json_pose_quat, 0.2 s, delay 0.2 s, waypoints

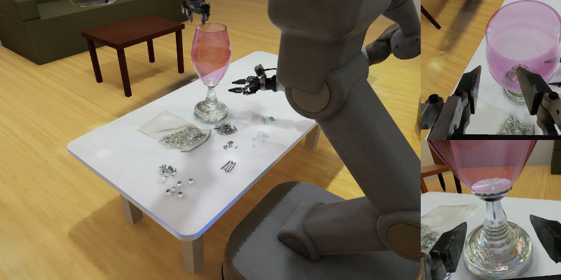R 418 -203 145, 89 41 -20, 42 -91 0, 75. L 483 -69 430, 47 -56 -68, -87 -43 -23, 41. Camera -296 766 734, 53 -61 -59, -76 -65 -1
{"right": {"position": [0.418, -0.203, 0.145], "rotation": [0.136, -0.756, -0.169, -0.617], "gripper": 0.075}, "left": {"position": [0.483, -0.069, 0.430], "rotation": [0.109, 0.755, -0.521, 0.384], "gripper": 0.041}}

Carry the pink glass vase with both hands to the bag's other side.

{"right": {"position": [0.432, -0.194, 0.141], "rotation": [0.135, -0.759, -0.166, -0.615], "gripper": 0.074}, "left": {"position": [0.528, -0.115, 0.440], "rotation": [0.104, 0.755, -0.521, 0.385]}}
